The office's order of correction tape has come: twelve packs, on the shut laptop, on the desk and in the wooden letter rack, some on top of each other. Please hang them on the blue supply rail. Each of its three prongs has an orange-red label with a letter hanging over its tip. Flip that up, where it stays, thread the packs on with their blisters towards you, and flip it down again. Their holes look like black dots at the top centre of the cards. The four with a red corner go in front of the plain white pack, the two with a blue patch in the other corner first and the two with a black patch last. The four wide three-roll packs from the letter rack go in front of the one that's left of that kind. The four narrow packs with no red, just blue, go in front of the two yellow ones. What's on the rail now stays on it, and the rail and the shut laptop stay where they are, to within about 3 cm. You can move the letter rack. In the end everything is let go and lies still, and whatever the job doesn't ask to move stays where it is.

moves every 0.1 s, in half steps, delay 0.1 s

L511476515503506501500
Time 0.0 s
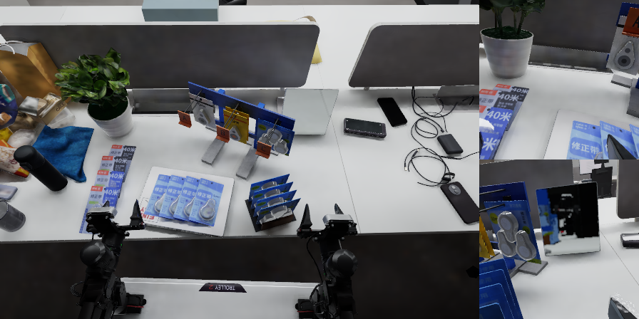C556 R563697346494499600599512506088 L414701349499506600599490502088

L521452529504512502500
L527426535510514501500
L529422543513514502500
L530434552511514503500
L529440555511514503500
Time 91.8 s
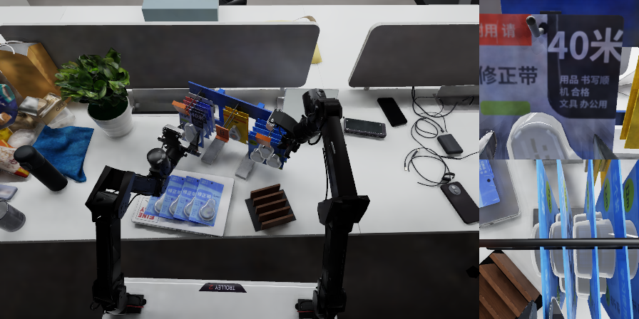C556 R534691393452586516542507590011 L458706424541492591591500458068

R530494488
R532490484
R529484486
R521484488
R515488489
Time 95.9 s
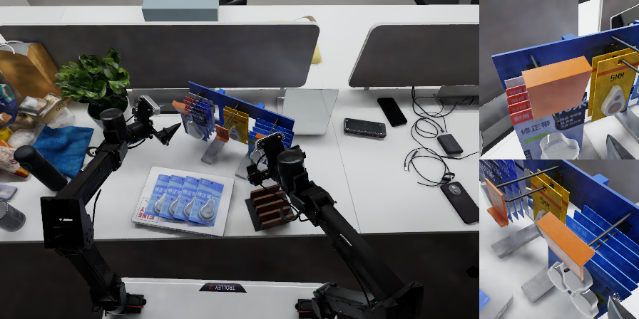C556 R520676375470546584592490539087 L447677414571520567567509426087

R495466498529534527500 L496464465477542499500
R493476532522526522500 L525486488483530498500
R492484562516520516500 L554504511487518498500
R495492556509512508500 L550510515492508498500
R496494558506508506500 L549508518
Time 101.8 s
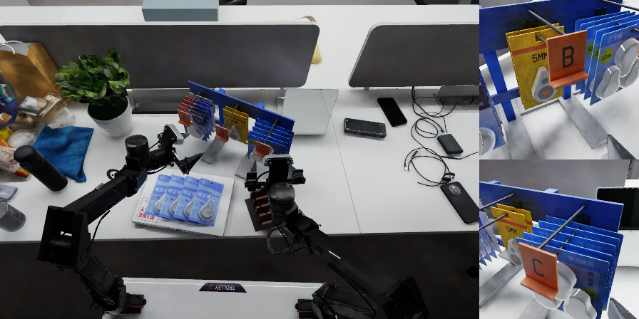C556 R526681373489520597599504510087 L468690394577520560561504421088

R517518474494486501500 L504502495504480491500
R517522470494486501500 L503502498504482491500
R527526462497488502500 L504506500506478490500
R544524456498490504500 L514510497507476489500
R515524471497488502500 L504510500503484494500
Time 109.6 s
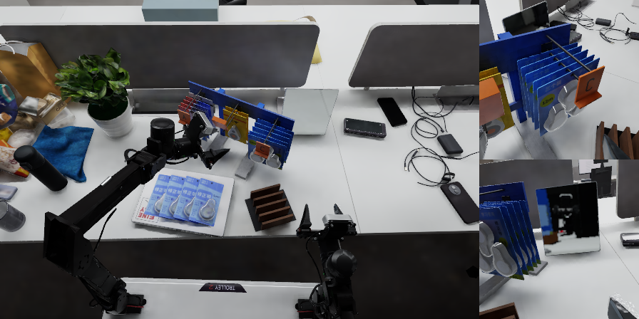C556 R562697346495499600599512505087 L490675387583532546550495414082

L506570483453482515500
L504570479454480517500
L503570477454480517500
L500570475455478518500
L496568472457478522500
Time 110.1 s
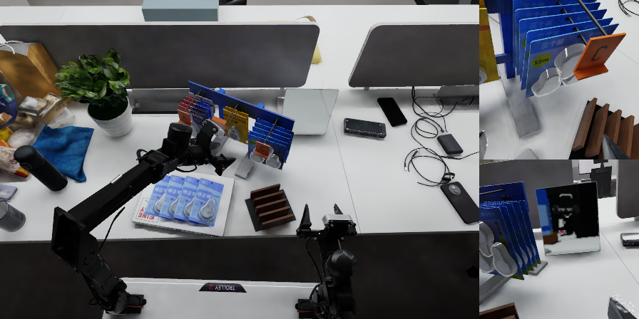C556 R562697346495499600599512505087 L493687384572553545563478425081

L493568467458478524500
L489566465459478525500
L484566461460476527500
L481564458463476528500
L476560454467476530500
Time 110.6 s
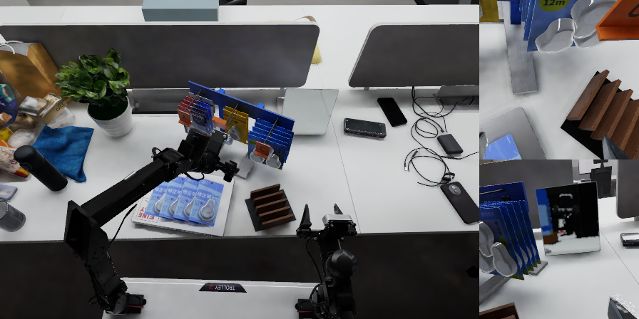C556 R562697346495499600599512505087 L494698379555574539577473442081

L473556453468474532500
L470550451470474536500
L464548449472474536500
L459544448476476539500
L454538448478476542500
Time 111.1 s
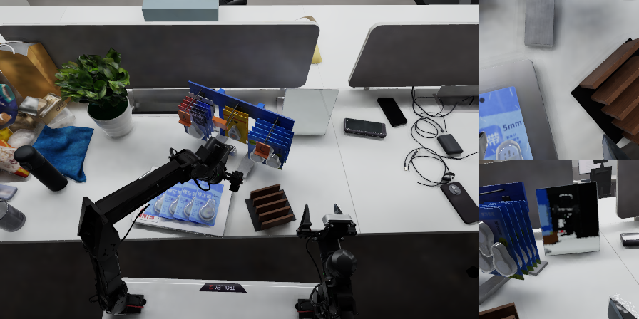C556 R562697346495499600599512505087 L492707371531589532590483460081

L452530447482476545500
L449526446486476545500
L455518461488484532500
L456512467492486530500
L457506469494486531500
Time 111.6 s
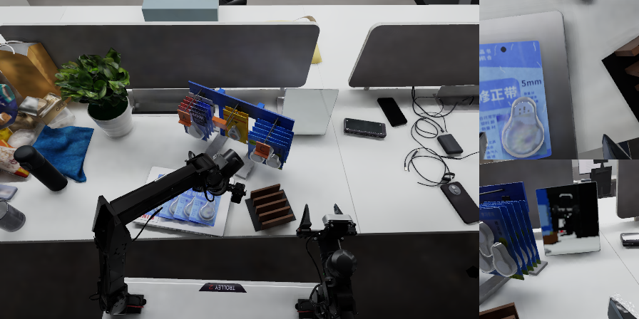C556 R562697346495499600599512505087 L488711362505596528596503472081

L456506467495486532500
L464508472493490525500
L463504480495490524500
L461500481498492524500
L461500476499492526500
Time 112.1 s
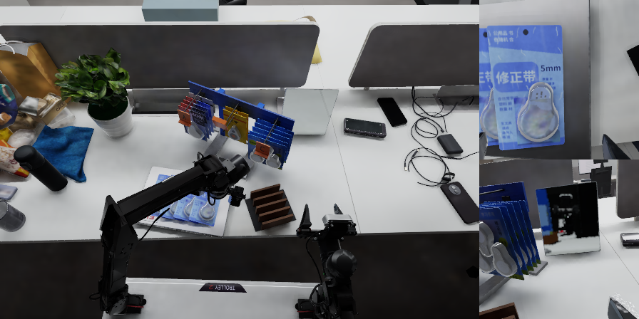C556 R562697346495499600599512505087 L485711359490595528596516479081

L461498476498492524500
L462498478498492524500
L464498481497494523500
L469500486496496518500
L472502488496496514500
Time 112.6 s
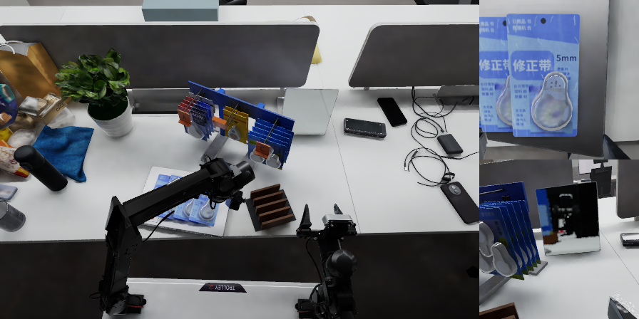C556 R562697346495499600599512505087 L482710357480593530595526482081

L473502490497496511500
L473502490497496511500
L473502490495498512500
L479500491496498509500
L488500495
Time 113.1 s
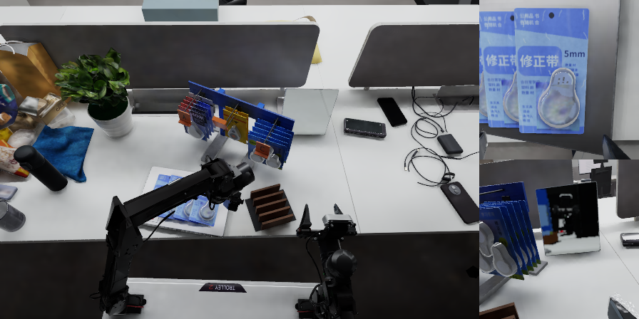C556 R562697346495499600599512505087 L480710356477593528594529482081

L495500498
hold
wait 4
L497528511501500497500
L494556522502500495500
L495568528503502494500
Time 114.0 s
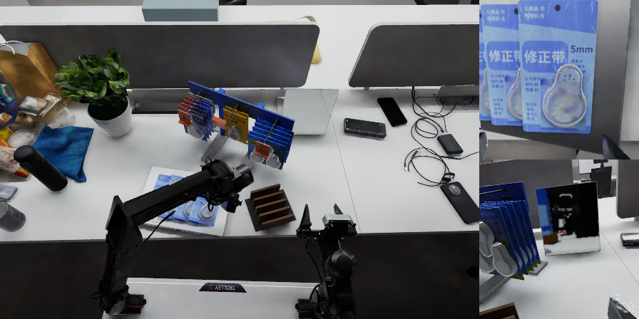C556 R562697346495499600599512505087 L478714356474593527593531483081

L503538521504502491500
L504530516504504491500
L503534514502504492500
L501538513502502495500
L502532512502502495500
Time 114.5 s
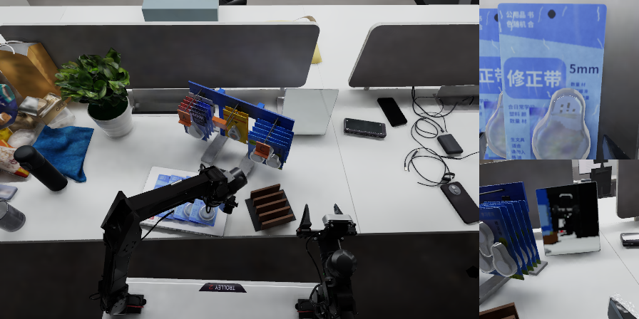C556 R562697346495499600599512505087 L476725360476593529594529483081

L504520507
L505518504
L502518503
L501520502
L501518502
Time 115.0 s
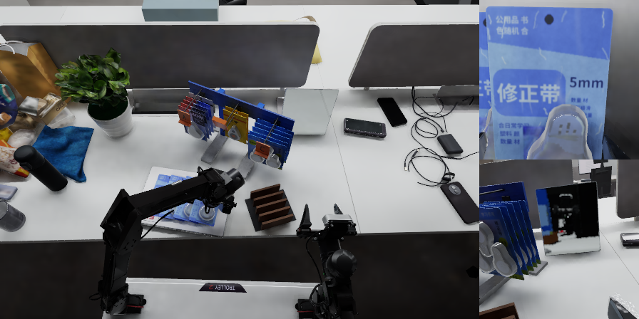C556 R562697346495499600599512505087 L475730362477593530594528483081

L502516503
L503518501
L503516501
L504510500
L504506500
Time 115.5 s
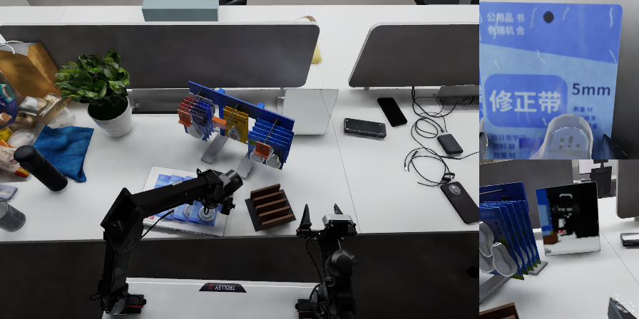C556 R562697346495499600599512505087 L474733363477593530594528484081

L504504500
L506504499
L506504499
L505504497
L503502498
L503502498
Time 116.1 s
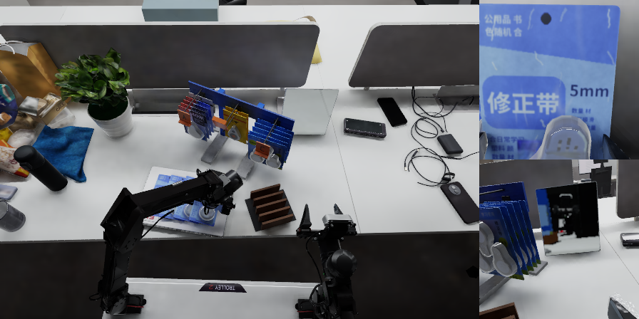C556 R562697346495499600599512505087 L475733363478593530595528483081

hold
hold
L502502499499500498460
L502502499499500498460
L496500498498500501460
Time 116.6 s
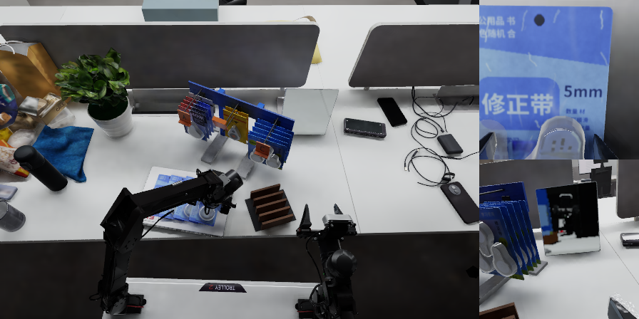C556 R562697346495499600599512505087 L475733363479593530595526483063

L498502497498500501460
L498502497498500501460
L499502498498500501460
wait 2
L509468500504502495490
L516436500511506491490
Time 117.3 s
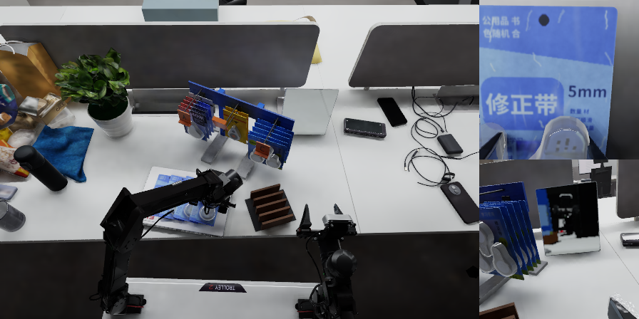C556 R562697346495499600599512505087 L475733363479593530595527483056

L514438513524512482490
L509450532536514475490
L499468539540514477490
L497468543543514478490
L497460543548512480490
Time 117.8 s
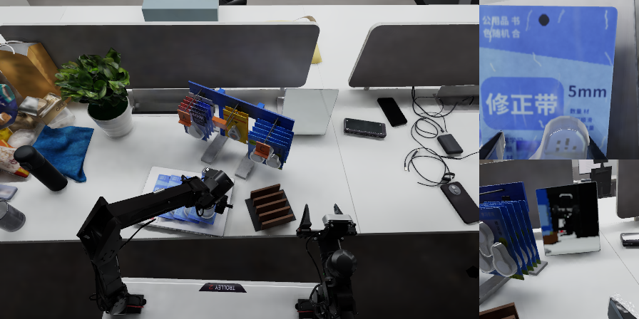C556 R562697346495499600599512505087 L475727363495590544596517476056

L496456541550510479490
L497454543550508479490
L497452543550508479490
L497452548550506479490
L501452546549506477490
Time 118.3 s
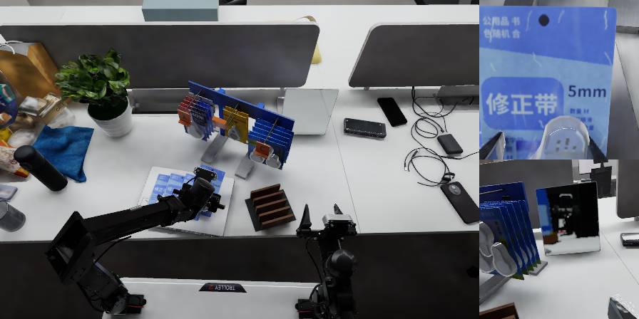C556 R562697346495499600599512505087 L474722368514572568595510471056

L507450549549504477490
L513450548546506476490
L520448551545506474490
L524448555545508474490
L529448555545508474490
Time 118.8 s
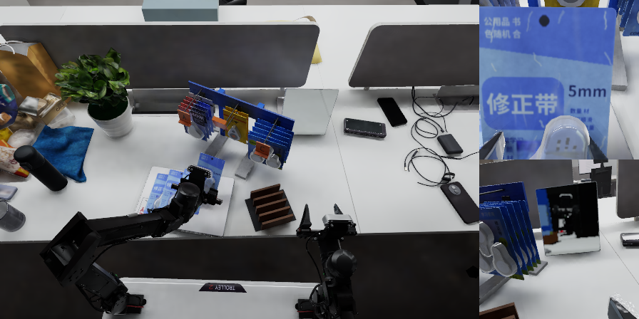C556 R562697346495499600599512505087 L475717377527545585594505467057

L529446555547508473490
L526446550547508473490
L521442545550508474490
L516440539551508476490
L508438535552508478490
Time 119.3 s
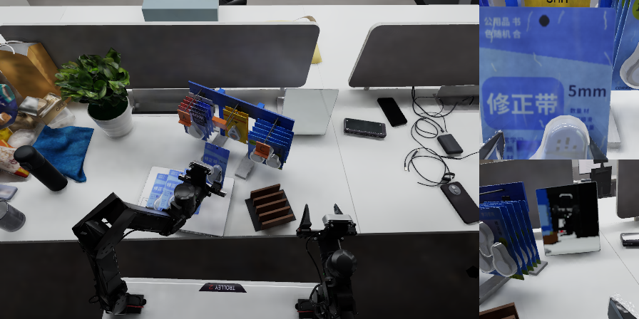C556 R562697346495499600599512505087 L481713387539516591592501460057

L510442534538504483490
L511452531525500488490
L510462526516498491490
L506472519510498494490
L505474518510498494490
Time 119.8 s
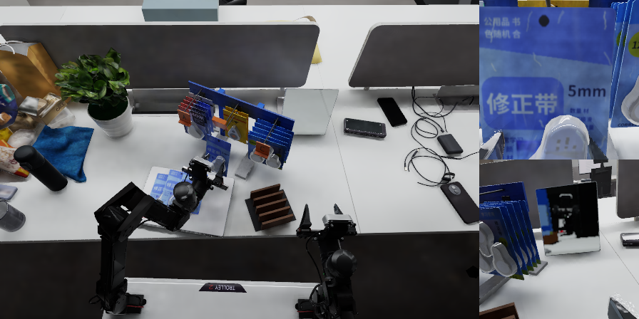C556 R562697346495499600599512505087 L483710394543498590590501457057

L505476518509498495490
L504478519509498495490
L504476519509498495490
L501478513509498495490
L499478507507498496490
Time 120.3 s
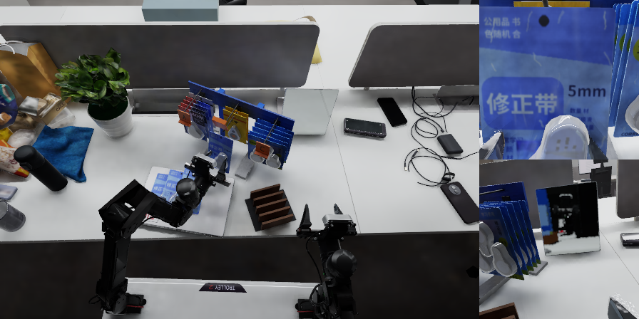C556 R562697346495499600599512505087 L485710397543496590590502457057

L498476505509498495490
L499474503509498495490
L498472504508498493490
L498472504508498493490
L499476503506498494490
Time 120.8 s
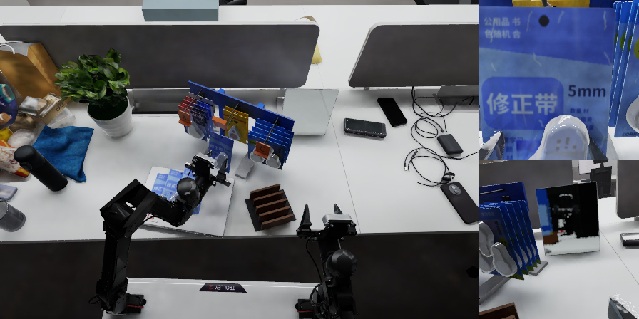C556 R562697346495499600599512505087 L485710398543496590590502457057

L498482501505498497490
L497488502
L497492502
L500496500
hold
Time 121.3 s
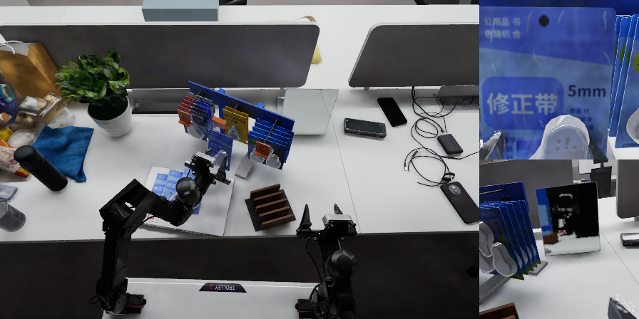C556 R562697346495499600599512505087 L485707398542493590591501458057

hold
hold
hold
L501500506
L504500511
L508504514
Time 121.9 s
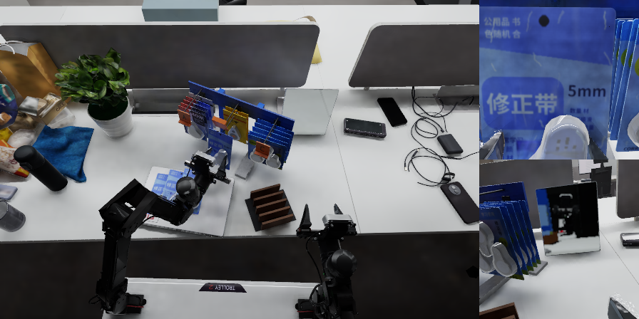C556 R562697346495499600599512505087 L485705399542491590591501458057

L509514516
L509520516
L511518515
L514516520
L516516523
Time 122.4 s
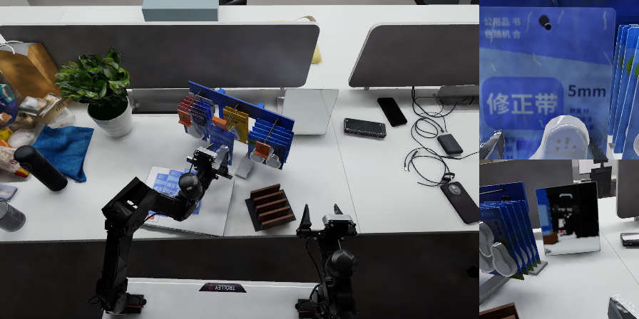C556 R562697346495499600599512505087 L487705403541491591591501459057

L519514533
L522508538
L522508538
L519508533
L518508527
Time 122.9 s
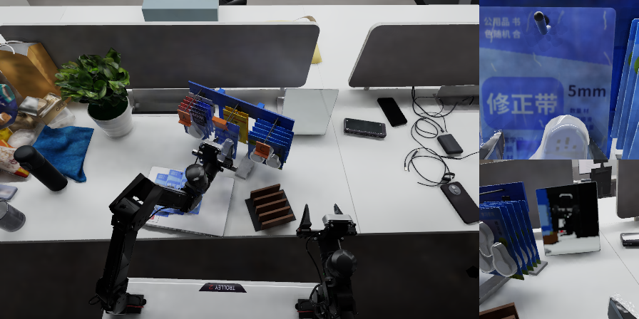C556 R562697346495499600599512505087 L490706410541492591591501459057

L511508515
L510508513
L510508513
L511510515
L510508513
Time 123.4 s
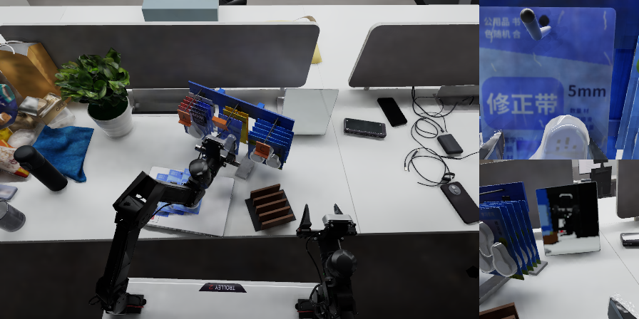C556 R562697346495499600599512505087 L492706415541492591591502459057

L510508513
L510508513
L509510508
L506510503
L503510501
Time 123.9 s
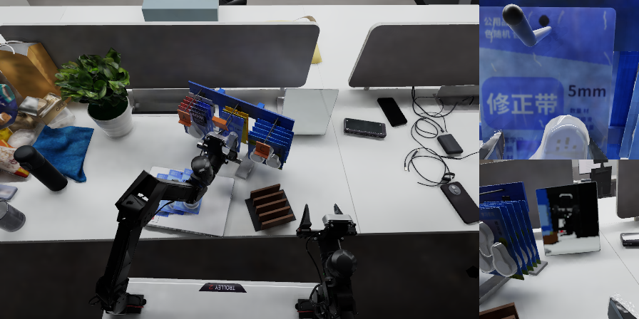C556 R562697346495499600599512505087 L493706417541492591591502459057

L503510501
L504510500
L503508498
L502506499
L500504500
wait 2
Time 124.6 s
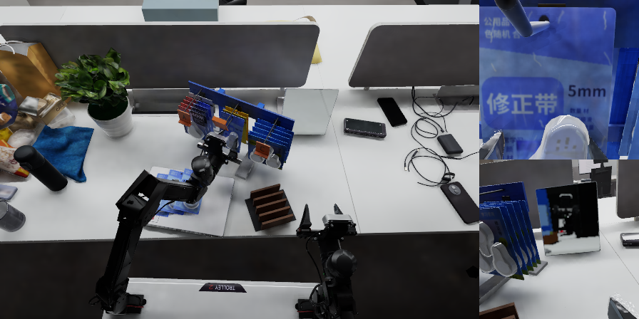C556 R562697346495499600599512505087 L494707417541493591591502459057

hold
hold
L500502500500500500524
L500502500500500500524
L500500500500500500521
hold
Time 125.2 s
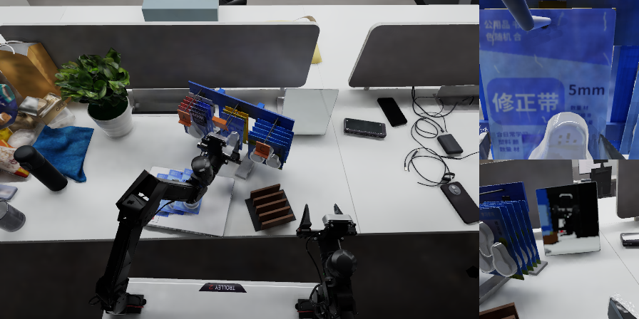C556 R562697346495499600599512505087 L494707418541493591591502459078

hold
hold
hold
L487500473
L474500446
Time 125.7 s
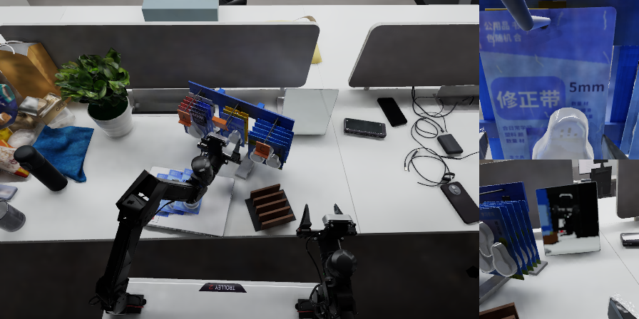C556 R562697346495499600599512505087 L493708417542493591591502458080

L468492431
L481478454
L486486471489496501500
L485498474472492507500
L486506476463488512500
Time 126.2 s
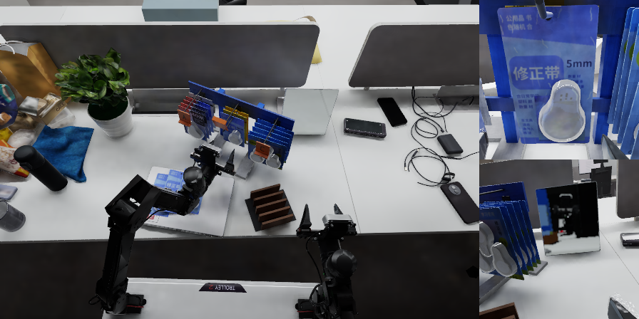C556 R562697346495499600599512505087 L488708406542498591591501459080

L488514479460488514500
L483522475457486518500
L476516470460486518500
L471510461461486520500
L465510455461486520500
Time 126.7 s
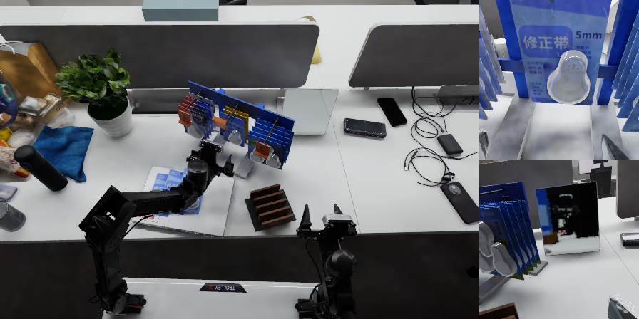C556 R562697346495499600599512505087 L485709400532529590594501466080

L461510448462486522500
L458512443463486523500
L458514439463486523500
L459512436463486523500
L461512435463486523500
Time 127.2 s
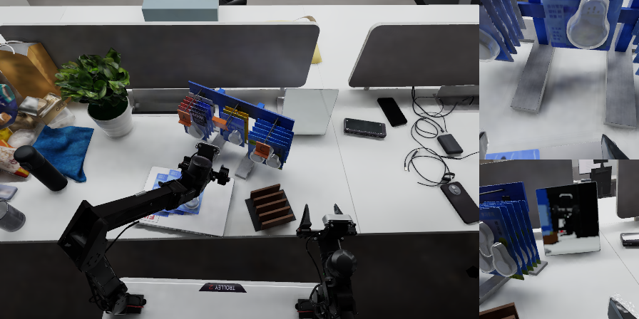C556 R562697346495499600599512505087 L478710388518558580596508473080

L462512434461486524500
L464512433460488523500
L467512434462488522500
L471512436463486523500
L475514436461486524500
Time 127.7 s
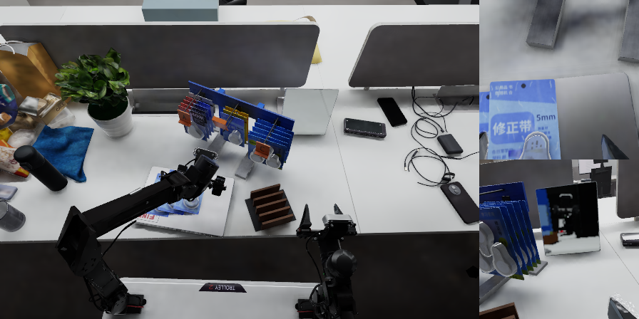C556 R562697346495499600599512505087 L472711375502580560596515477080

L474512439464486525500
L473508444470486524500
L476504454474488519500
L478500462480490518500
L480496470486492515500
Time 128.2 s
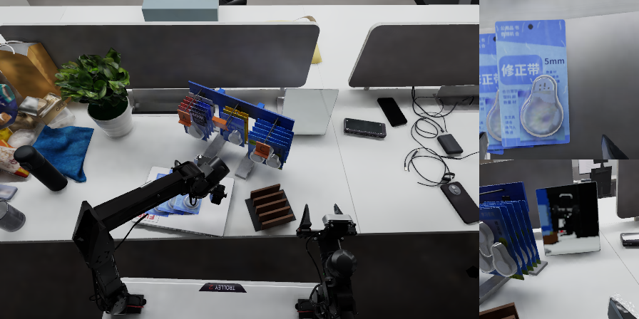C556 R562697346495499600599512505087 L469712364485590540595524481080

L484496472489494513500
L484496477490494510500
L484498479490496510500
L484498479488496511500
L485496478489496513500
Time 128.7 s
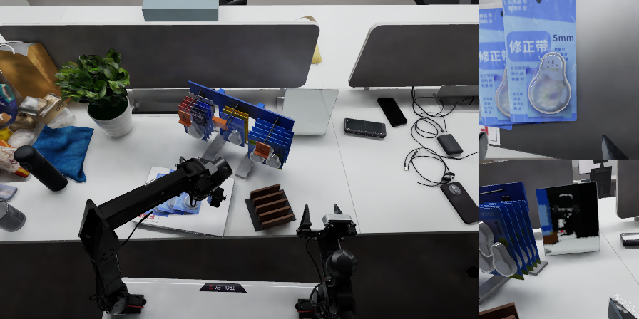C556 R562697346495499600599512505087 L468711360479592532594528483080

L487498482492496509500
L490500487497498506500
L492500493
L493500495
L493500495
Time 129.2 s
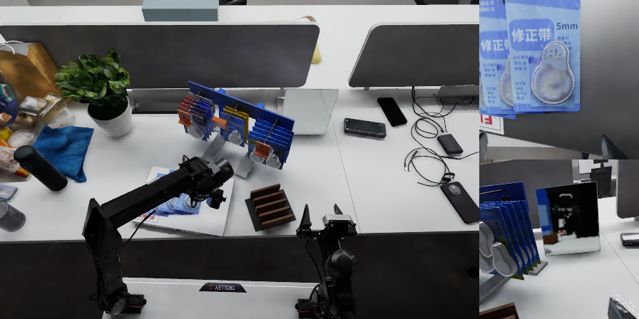C556 R562697346495499600599512505087 L467711358476593529594530483080

L491500496
L491500496
L494498497
L496498500
hold
hold
